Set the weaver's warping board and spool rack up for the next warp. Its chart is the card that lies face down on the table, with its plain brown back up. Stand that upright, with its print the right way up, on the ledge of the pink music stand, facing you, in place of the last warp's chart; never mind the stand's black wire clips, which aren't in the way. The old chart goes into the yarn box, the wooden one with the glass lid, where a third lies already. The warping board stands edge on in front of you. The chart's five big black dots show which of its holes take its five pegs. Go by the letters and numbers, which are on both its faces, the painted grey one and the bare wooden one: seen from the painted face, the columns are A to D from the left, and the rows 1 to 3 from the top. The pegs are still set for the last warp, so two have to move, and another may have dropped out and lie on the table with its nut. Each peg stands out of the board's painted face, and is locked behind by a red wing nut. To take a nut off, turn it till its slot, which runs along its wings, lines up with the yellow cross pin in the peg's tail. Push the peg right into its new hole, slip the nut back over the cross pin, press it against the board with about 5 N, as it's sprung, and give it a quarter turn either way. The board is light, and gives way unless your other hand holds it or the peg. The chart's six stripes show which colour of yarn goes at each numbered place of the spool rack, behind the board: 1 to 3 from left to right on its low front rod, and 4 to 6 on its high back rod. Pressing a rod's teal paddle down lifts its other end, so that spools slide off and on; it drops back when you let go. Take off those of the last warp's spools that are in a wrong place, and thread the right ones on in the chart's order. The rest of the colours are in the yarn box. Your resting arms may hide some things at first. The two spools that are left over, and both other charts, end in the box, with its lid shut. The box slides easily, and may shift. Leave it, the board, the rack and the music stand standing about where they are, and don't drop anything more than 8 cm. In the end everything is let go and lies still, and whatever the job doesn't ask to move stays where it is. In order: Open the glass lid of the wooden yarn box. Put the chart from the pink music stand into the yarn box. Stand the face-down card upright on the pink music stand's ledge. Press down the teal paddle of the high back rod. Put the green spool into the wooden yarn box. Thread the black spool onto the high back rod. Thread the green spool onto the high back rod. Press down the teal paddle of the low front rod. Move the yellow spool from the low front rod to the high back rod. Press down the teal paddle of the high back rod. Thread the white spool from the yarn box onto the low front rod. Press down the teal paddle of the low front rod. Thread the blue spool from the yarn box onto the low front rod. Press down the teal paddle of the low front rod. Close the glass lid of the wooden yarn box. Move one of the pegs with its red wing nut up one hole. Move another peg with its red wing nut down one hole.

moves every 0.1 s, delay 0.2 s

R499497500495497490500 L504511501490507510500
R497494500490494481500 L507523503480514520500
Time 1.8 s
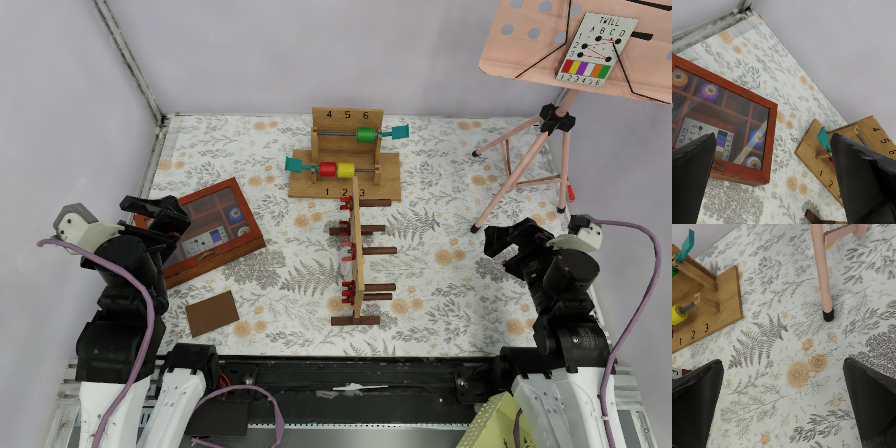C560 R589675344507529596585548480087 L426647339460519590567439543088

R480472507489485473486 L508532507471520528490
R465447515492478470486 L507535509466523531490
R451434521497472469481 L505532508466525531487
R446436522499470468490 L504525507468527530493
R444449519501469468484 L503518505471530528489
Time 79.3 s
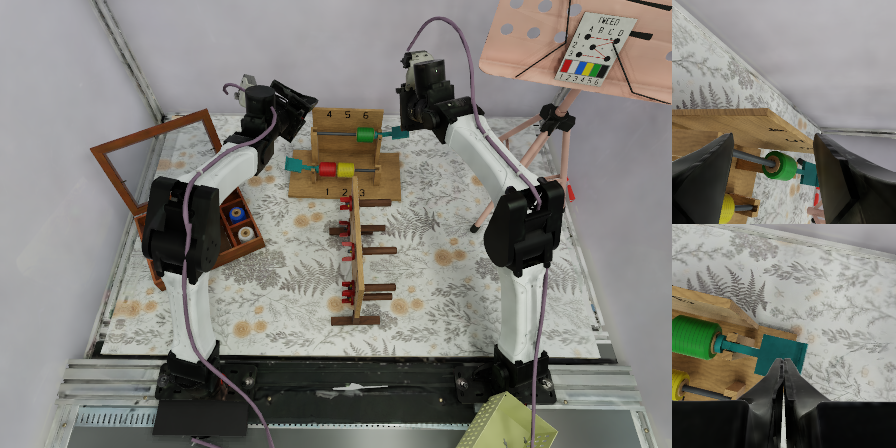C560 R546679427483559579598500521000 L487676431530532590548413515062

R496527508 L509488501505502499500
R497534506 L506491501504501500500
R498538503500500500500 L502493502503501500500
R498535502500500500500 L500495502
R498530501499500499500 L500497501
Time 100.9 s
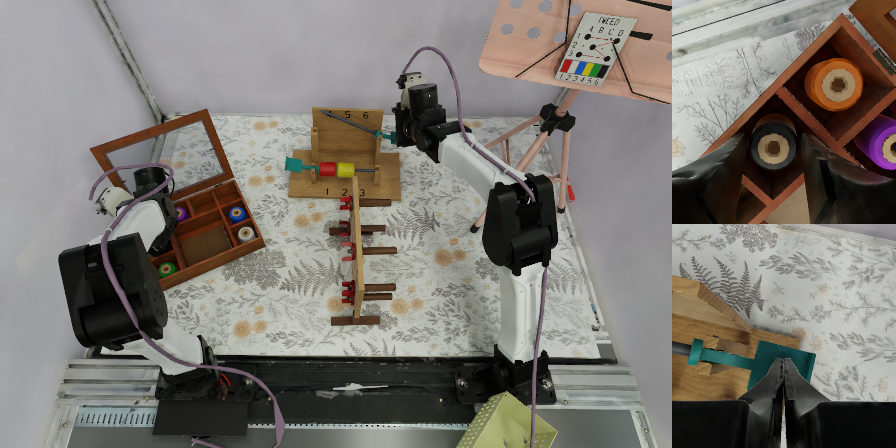C560 R546694428482557580598500522000 L396713359440577521532499595043

R501509493496500499500 L500502499
R501509493496500499500
R501509493496500499500
R502509494496500499500
R502509494496500499500
R502509494496500499500
R501509493496500499500
R501509493496500499500
R501508493496500499500
R501509493496500499500 L500500500500500500478
R501509494496500499500 L500500500500500500478
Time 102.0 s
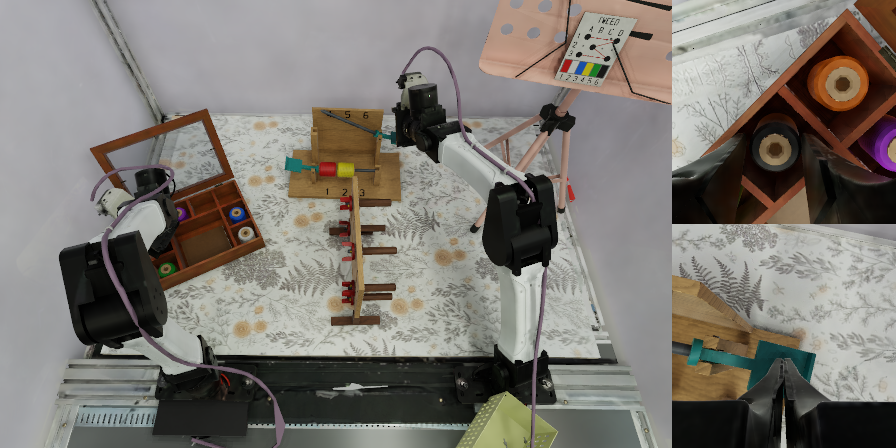C560 R546694428482557580598500522000 L396714358440578520532500595043

R502509494496500499500 L500500500500500500484
R502509494496500499500 L500500500500500500484
R502508494496500499500 L500500500500500500484
R501508494496500499500 L501498494497500499490
R501508493496500499500 L502495488493501498490
R501509493496500499500 L503486486492500498490
R502509494496500499500 L503476485492500497490
R502509494496500499500 L504462493496501496490
R502509494496500499500 L506451500500502495490
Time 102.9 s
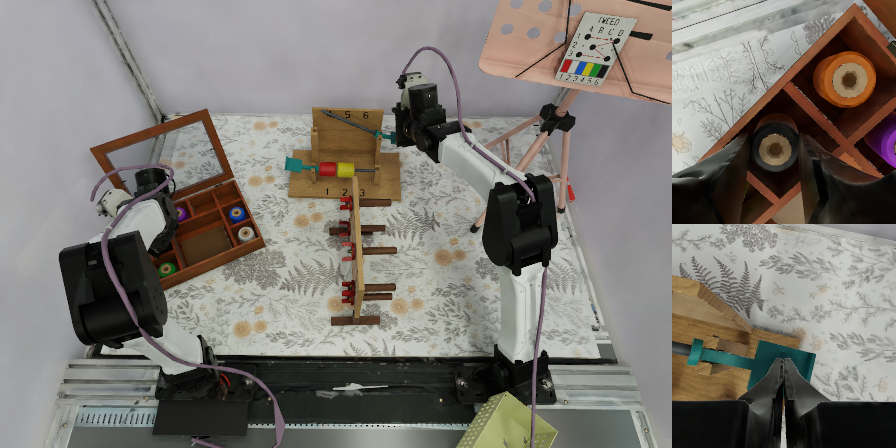C560 R546694428482557580598500522000 L397713356441579517532504595037

R501509493496500499500 L514443515508506491490
R501509493496500499500 L523440527513509487490
R501509493496500499500 L535438545520514482490
R502509494496500499500 L546437557524519479490
R502509494496500499500 L555438566527522478490
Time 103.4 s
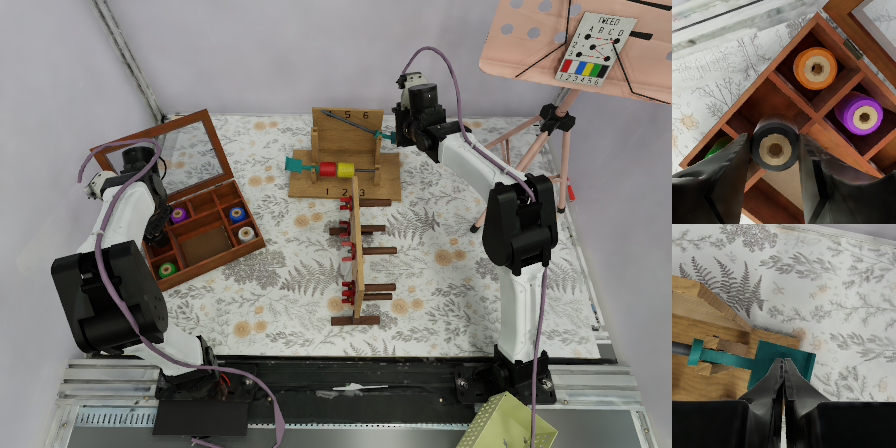C560 R546694428482557580598500522000 L399699361448583521535498594037

R502508494496500499500 L559439571528524477490
R501509493496500499500 L563446572526525477490
R501508493496500499500 L566454573524526477490
R501509493496500499500 L571459570523527476490
R502508494496500499500 L574458568523528476490
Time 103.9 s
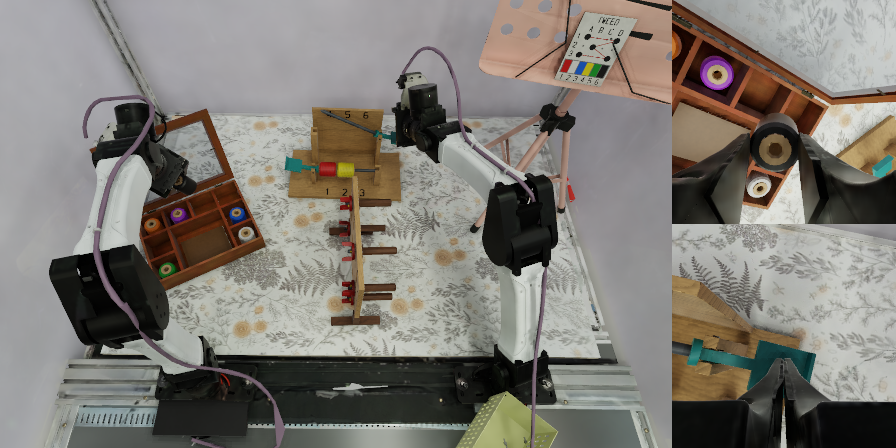C560 R546694428482557580598500522000 L417681385477581554551463578037

R502509494496500499500 L577452563524529476490
R502509494496500499500 L579447560525531476490
R501509493496500499500 L582445555525533476490
R501509493496500499500 L584445551525534475490
R501508493496500499500 L583453548524535476490
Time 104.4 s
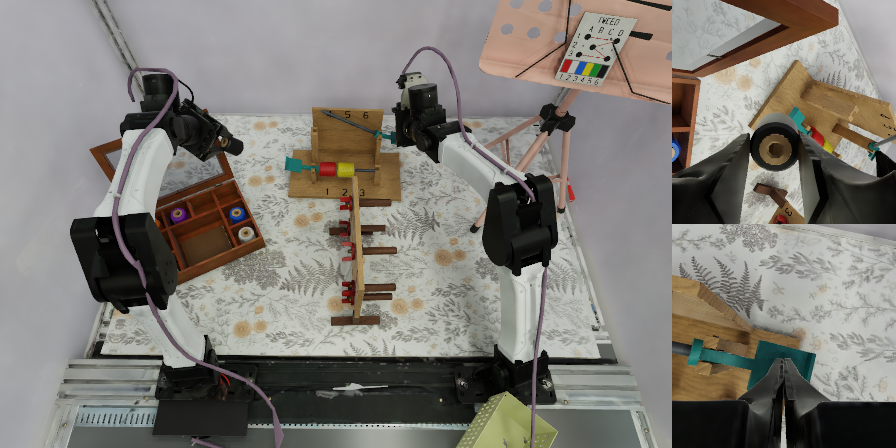C560 R546694428482557580598500522000 L443674407516571569559437551037

R502508494496500499500 L582461545522535478490
R502509494496500499500 L573473541520532481490
R502509494496500499500 L565482536517529484490
R501509493496500499500 L548486524514522488490
R501509493496500499500 L533484516512516491490
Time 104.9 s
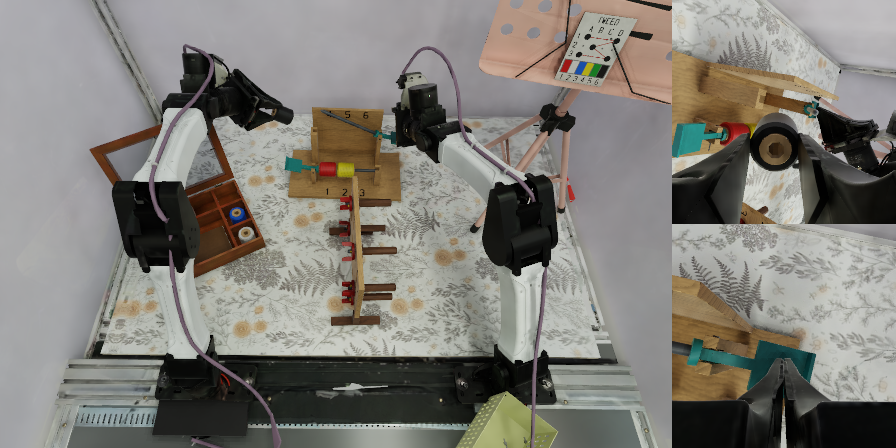C560 R546694428482557580598500522000 L471671426555550567553417518037

R501509493496500499500 L519477506510511493490
R501508494496500499500 L510469503510507494490
R502508494496500499500 L507467502510506495490
R502509494496500499500 L506469501509505496490
R502509494496500499500 L505470501509505496490
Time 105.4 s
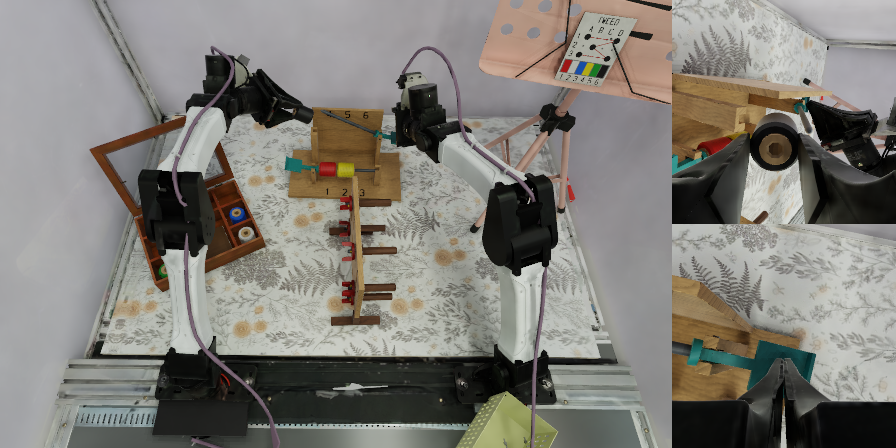C560 R546694428482557580598500522000 L480675431566544561550414509037

R501509493496500499500 L505471500509505496490
R501509493496500499500 L504476500507504497490
R501508493496500499500 L502483499505503498490
R502508494496500499500 L501489499503501499490
R502508494496500499500 L500494500
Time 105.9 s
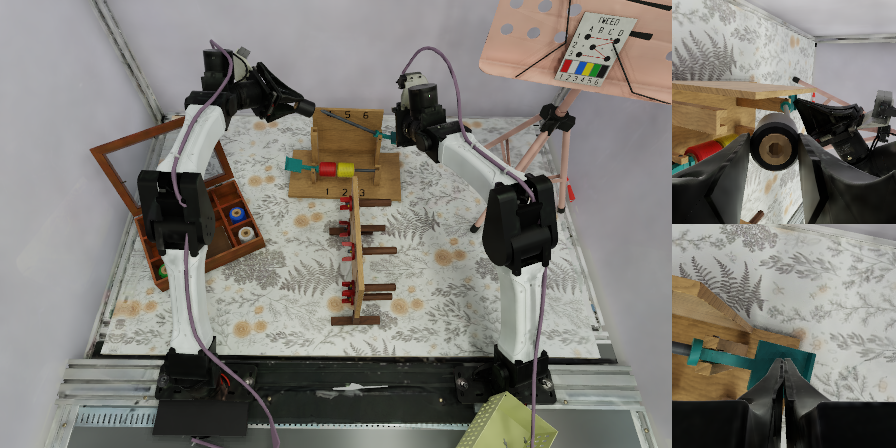C560 R546694428482557580598500522000 L482670431569539561547412502037

R502509494496500499500 L499497499
R501509493496500499500 L498499499
R501509493496500499500 L498499499
R501509493496500499500
R502508494496500499500
R502509494496500499500
R501509494496500499500
R501509493496500499500
R501509493496500499500
R502509494496500499500
R502509494496500499500 L502499500500498501490
R502509494496500499500 L504499501501497501490
R501508493496500499500 L508501499501498501490
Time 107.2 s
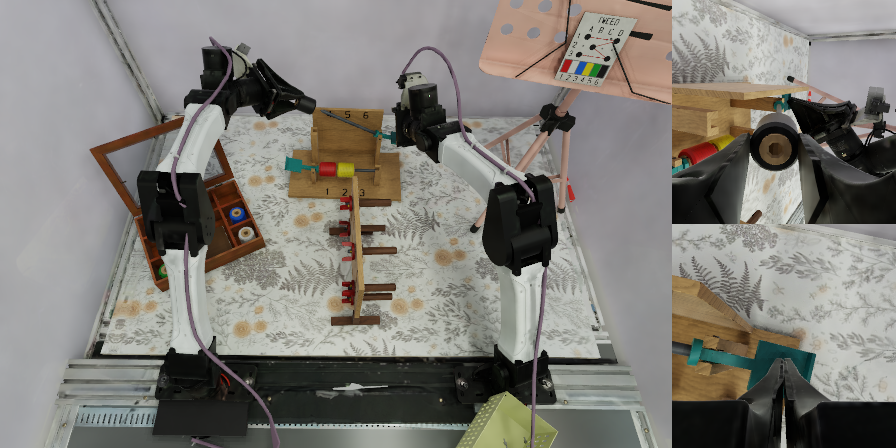C560 R546694428482557580598500522000 L482668431571537561546411500037

R501509493496500499500 L512503496500500501490
R501509493496500499500 L511502497
R502509494496500499500 L508501499
R502508494496500499500 L503500500
R502508494496500499500
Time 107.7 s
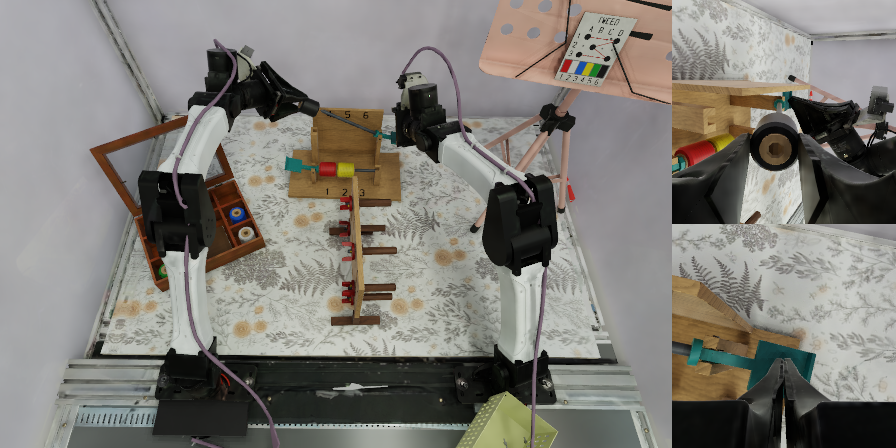C560 R546694428482557580598500522000 L485669430570538561547412501037

R501509493496500499500
R501509493496500499500
R501509493496500499500
R502509494496500499500
R502509494496500499500
R502508494496500499500
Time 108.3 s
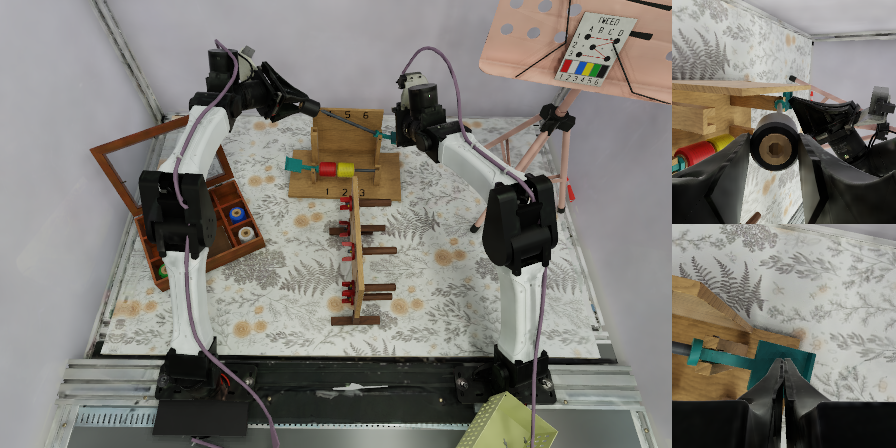C560 R546694428482557580598500522000 L485669430570538561547412501037

R501509493496500499500
R501509493496500499500
R501509493496500499500
R502509494496500499500 L503500502501499500490
R502509494496500499500 L506501504
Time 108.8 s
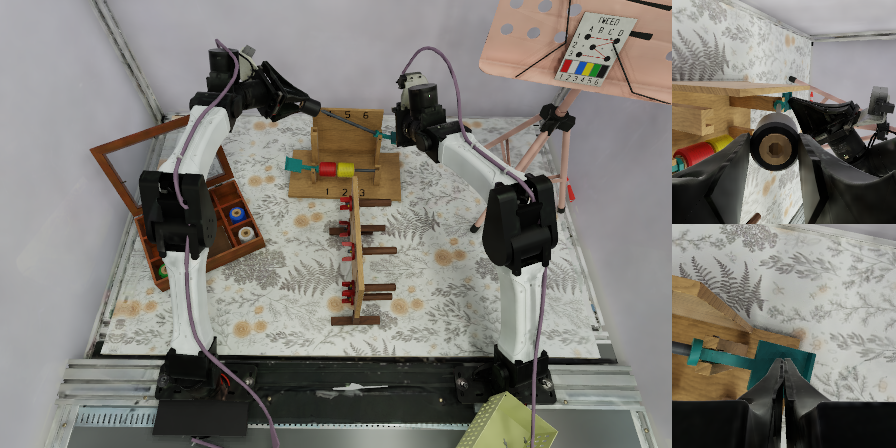C560 R546694428482557580598500522000 L485669430569538561547412500037

R502509494496500499500 L510503502
R501509493496500499500 L512506500500501500490
R501509493496500499500 L509506499
R501508493496500499500 L505504500
R502509494496500499500 L504503499
R502509494496500499500 L503503499
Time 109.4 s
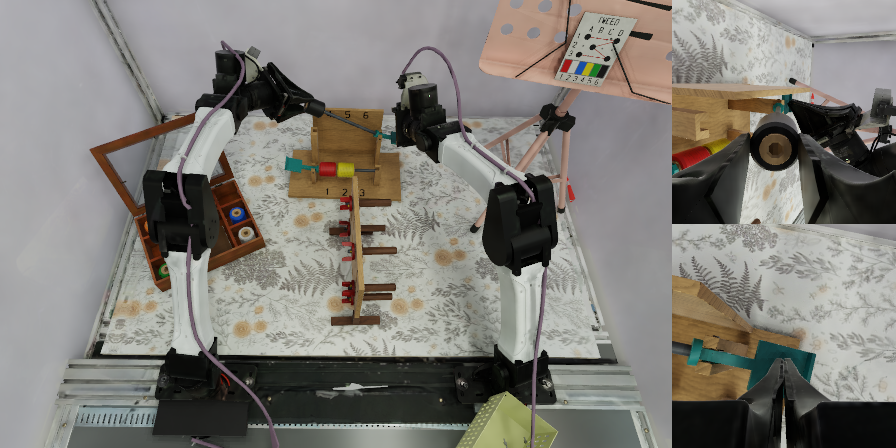C560 R546694428482557580598500522000 L488670431569538562548412500037

R501509493496500499500 L503503499
R501508493496500499500 L503502499
R501508493496500499500 L503502499
R502508494496500499500 L503502499
R502509494496500499500 L503502499
R502509494496500499500 L502502500
R501509493496500499500 L502502500
R501509493496500499500 L502502500
R501508493496500499500 L502502500
R502509494496500499500 L502502500
R502509494496500499500 L502501500
R502509494496500499500 L502501500
R501508493496500499500 L502501500
R501508493496500499500 L502501500
R501509493496500499500 L502501500
R502509494496500499500 L502501500
R502509494496500499500 L502501500
R502509494496500499500 L502501500
R501508493496500499500 L502501500
R501508493496500499500 L502501500
R501509493496500499500
R502509494496500499500
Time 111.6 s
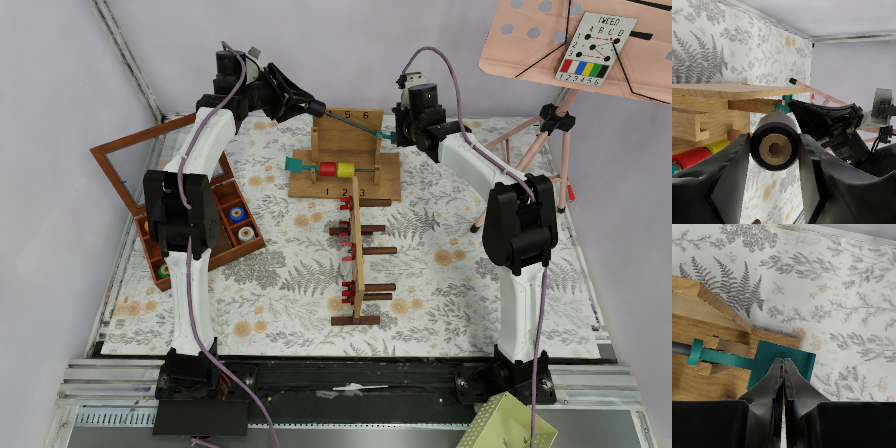C560 R546694428482557580598500522000 L488670431569538562548412500037

R502509494496500499500 L499499499
R502509494496500499500 L498499500
R501508493496500499500 L498499499
R501508493496500499500 L503500502500499499490
R501508493496500499500 L507501504501498499490
R502509494496500499500 L511504502
R502509494496500499500 L515507501500500500490
R502509494496500499500 L514507500500500500514
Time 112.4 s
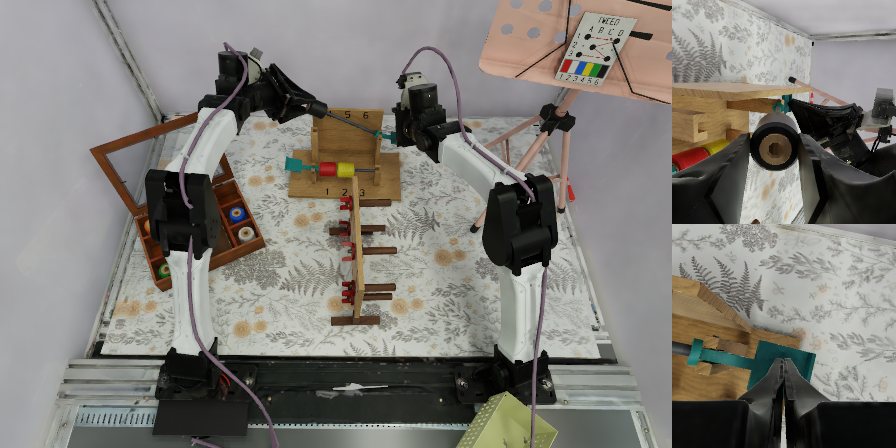C560 R546694428482557580598500522000 L489671431569538561547412501037

R501508493496500499500 L511506500500501500513
R501509493496500499500 L493509498497497503512
R501509493496500499500 L469514501494491507500
R502509494496500499500 L442511497491481512500
R501509494496500499500 L421507492488472517500
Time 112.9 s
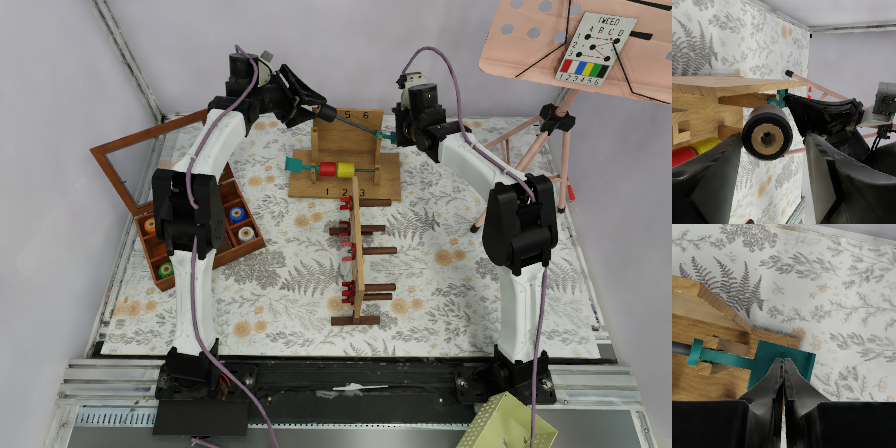C560 R546694428482557580598500522000 L494672429571538559547412501050

R502508494496500499500 L399500483487464522500
R501509493496500499500 L387490476489460526500
R502509494496500499500 L388494464489461528500
R501508493496500499500 L393507455487462528500
R501509494496500499500 L399525445483464528500
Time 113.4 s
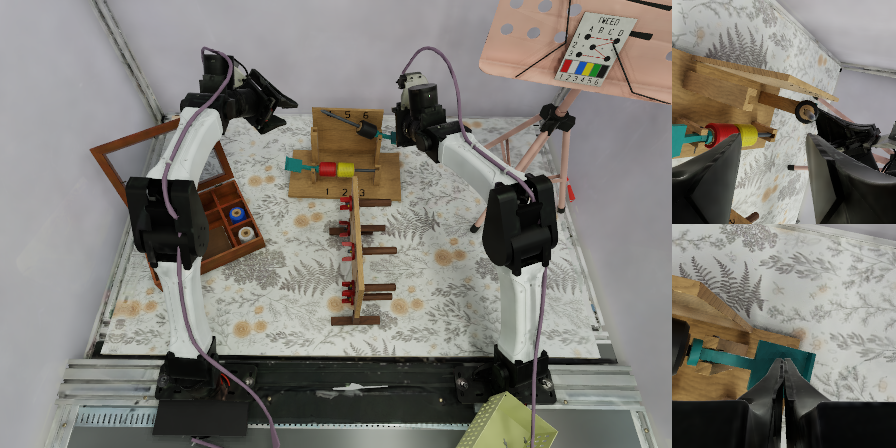C560 R546694428482557580598500522000 L473671424548555568554420526050

R501509493496500499500 L401536439481466528500
R502509494496500499500 L404538433480467529500
R502509494496500499500 L405534428481469529500
R502509494496500499500 L410529423482470529495
R501509493496500499500 L413526420482472529495
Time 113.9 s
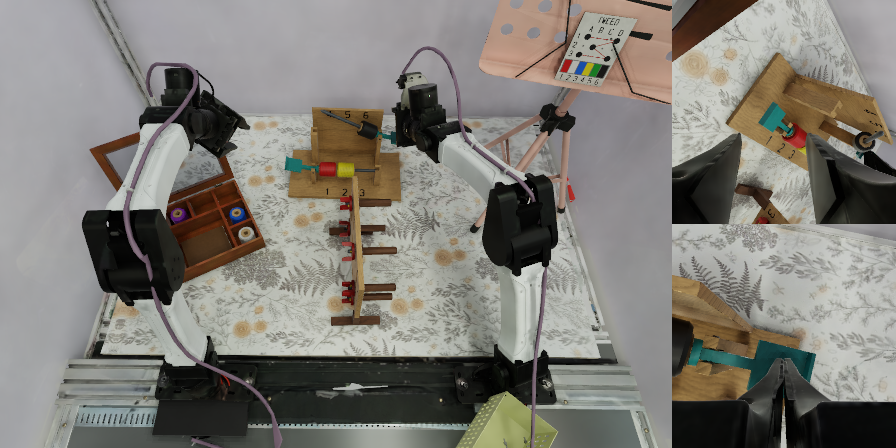C560 R546694428482557580598500522000 L446675406510573567557440557050

R501508493496500499500 L417527417482473529500
R501509493496500499500 L421528415481474529500
R502509494496500499500 L425532411479475529500
R502509494496500499500 L429533409479476529500
R502509494496500499500 L435534410480477527500
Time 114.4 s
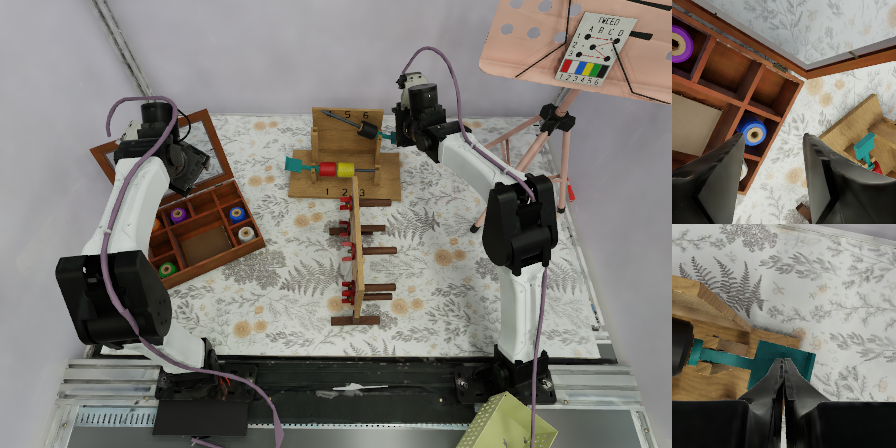C560 R546694428482557580598500522000 L425682382475581554550463578046

R501509493496500499500 L440533412482479526500
R501509493496500499500 L450532425485482522500
R501509493496500499500 L458531438488485519500
R502509494496500499500 L468531457490489515500
R502509494496500499500 L474533468491492512500
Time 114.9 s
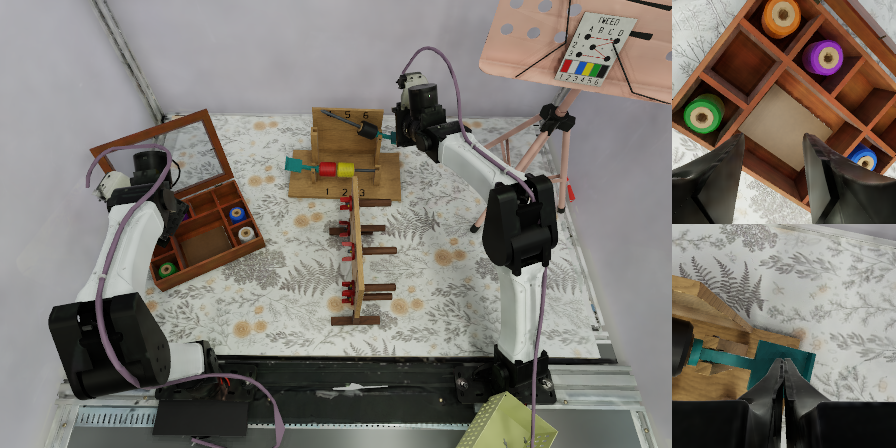C560 R546694428482557580598500522000 L411694356451581534538485591046

R502508494496500499500 L478530472490494510500
R501508493496500499500 L480529471489494510500
R501509493496500499500 L480522473489494510500
R501509493496500499500 L480516474489495510500
R501509494496500499500 L480512477490495509500
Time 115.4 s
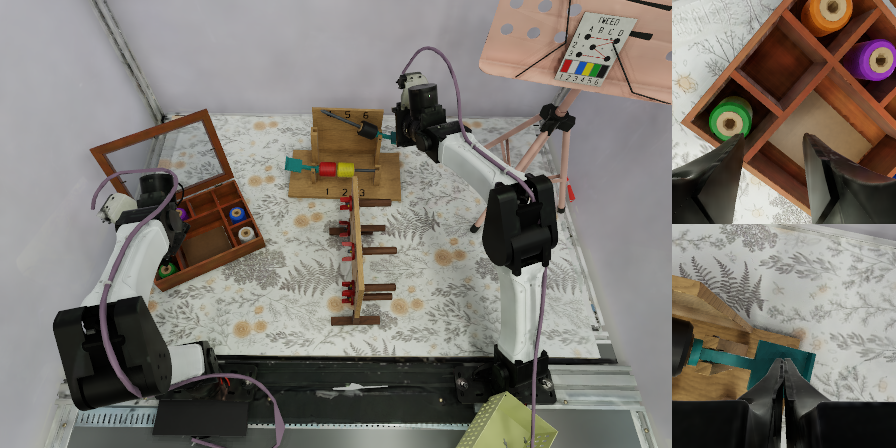C560 R546694428482557580598500522000 L409703350448580529536489593046

R501509494496500499500 L480510477491495509500
R502509494496500499500 L480510476490495509500
R502508494496500499500 L481511475490495509500
R502509494496500499500 L482509477491495508500
R501508493496500499500 L486505483493496507500
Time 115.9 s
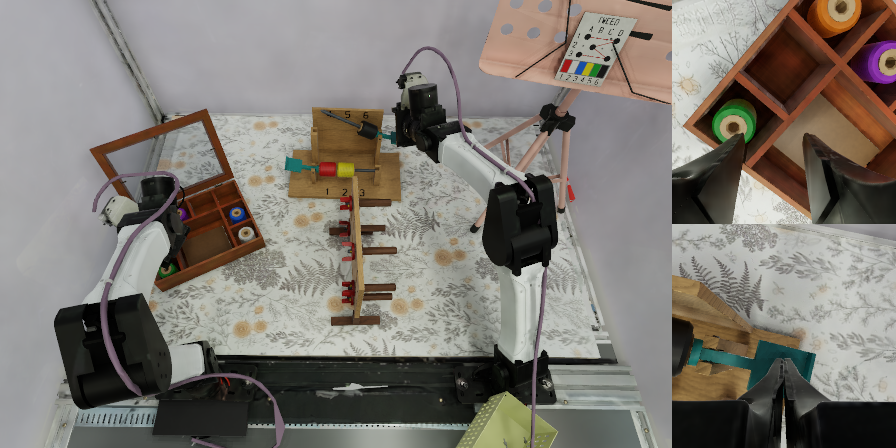C560 R546694428482557580598500522000 L408705349447580528535491593046

R501508493496500499500 L489500490496497506500
R501509493496500499500 L493499494497498504500
R502509494496500499500 L497500496498499502500
R502509494496500499500 L499500498
R502509494496500499500
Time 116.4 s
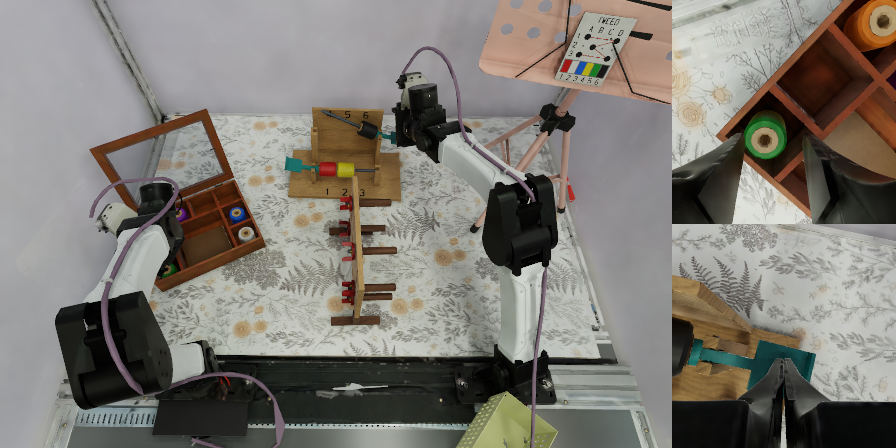C560 R546694428482557580598500522000 L404706345441578521533499594046

R501508493496500499500
R501508493496500499500
R501509493496500499500
R502509494496500499500
R502509494496500499500
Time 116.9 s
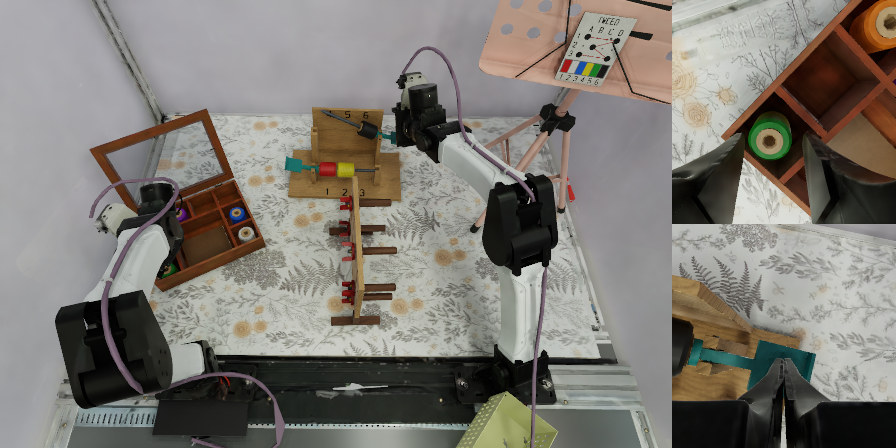C560 R546694428482557580598500522000 L404706344440578520532501595046

R502508494496500499500 L500502501502500500500
R501509493496500499500 L499504501503499500500
R501509493496500499500 L500507497502499500500
R501509493496500499500 L500508495501499500500
R502509494496500499500 L500504498
R502509494496500499500
R502508494496500499500 L499497504504499501500
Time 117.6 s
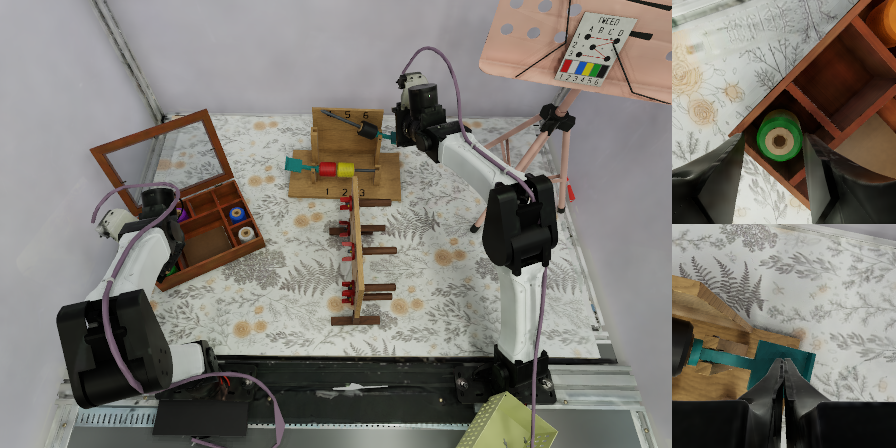C560 R546694428482557580598500522000 L404709341441579517532503595046

R501508493496500499500 L499497504504500501500
R501508493496500499500 L499497504504500501500
R501509493496500499500 L499497504503500501500
R502509494496500499500 L500496503503500500500
R502509494496500499500 L500497503
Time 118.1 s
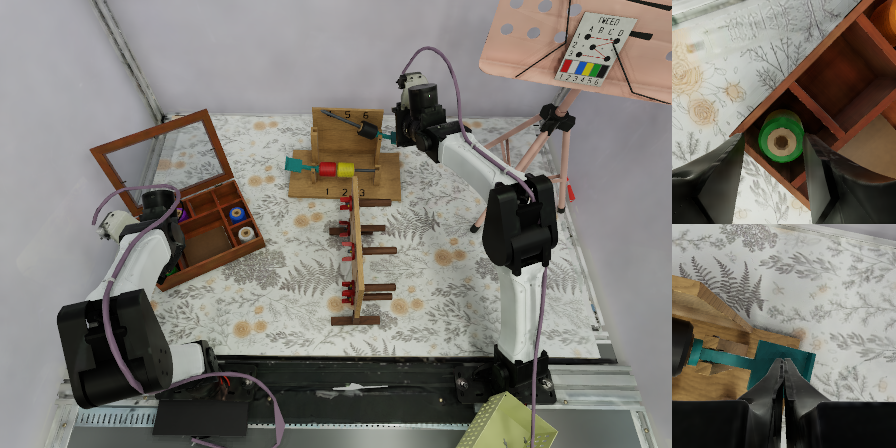C560 R546694428482557580598500522000 L404710341441578518532503595046

R501509494496500499500 L500497502
R501509493496500499500
R501509493496500499500
R502509494496500499500
R502509494496500499500 L501501501
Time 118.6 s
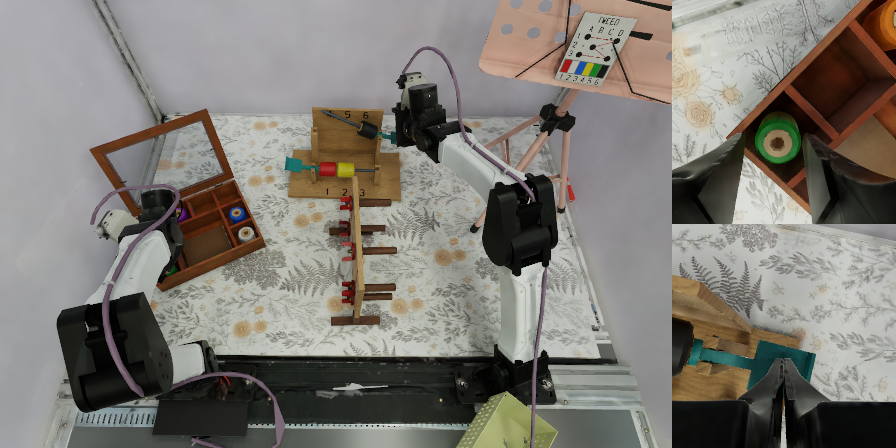C560 R546694428482557580598500522000 L403709342440578519531500595046

R502509494496500499500 L501502502501499500500
R501509493496500499500 L501502502
R501508493496500499500 L501502501500500500500
R501509493496500499500 L501506501
R502509494496500499500 L501510500
R502509494496500499500 L501510500
R501508494496500499500 L501509499
R501509493496500499500 L501506500
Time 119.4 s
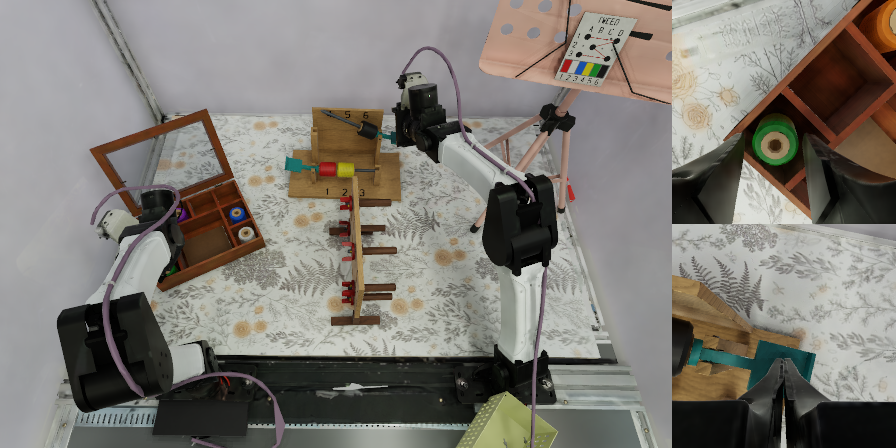C560 R546694428482557580598500522000 L403709343440577520531499595046

R501509493496500499500 L501506500
R502509494496500499500 L501506499
R502508494496500499500 L502506499
R502508494496500499500 L502506498
R501509493496500499500 L501504499
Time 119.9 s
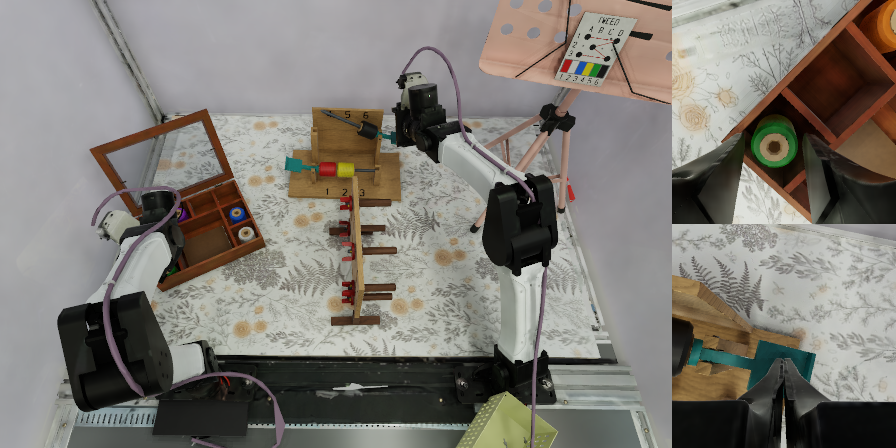C560 R546694428482557580598500522000 L403710343440577521531499595046

R501509493496500499500
R501508494496500499500
R502509494496500499500
R502509494496500499500 L501499502
R501508494496500499500 L501499503500498500500
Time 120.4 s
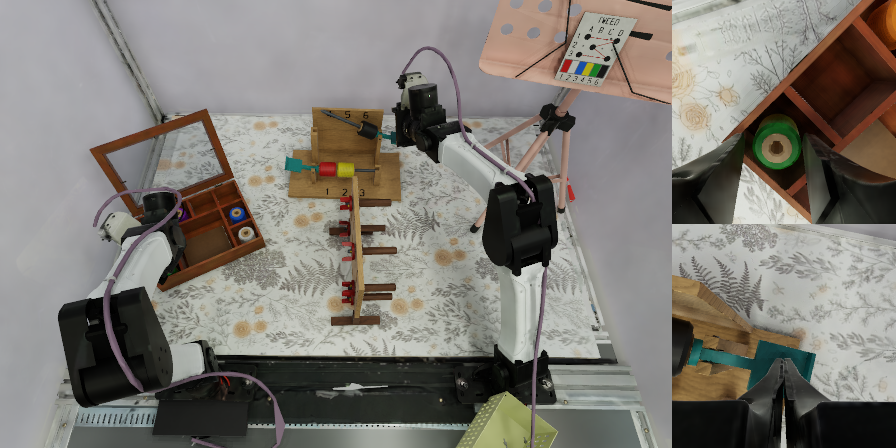C560 R546694428482557580598500522000 L403711342440578519531500595046

R501508493496500499500 L500499507501499500500
R501508493496500499500 L500497510
R501509494496500499500 L501498507
R502509494496500499500 L501498505
R502509494496500499500 L500497504501501500494
R502509494496500499500 L500498504502501501494
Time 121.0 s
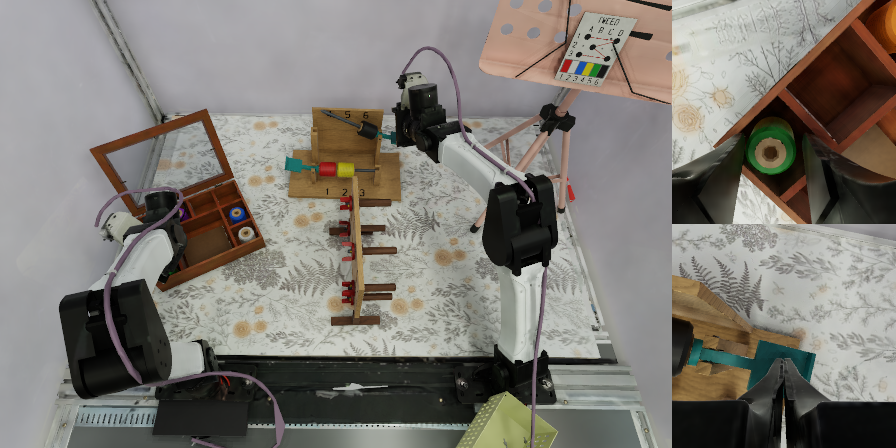C560 R546694428482557580598500522000 L403713344440578519530500595046

R501508493496500499500 L500501502501501500495
R501508493496500499500 L501504499499501500500
R501509493496500499500 L501504498
R502509494496500499500 L501503498
R502508494496500499500
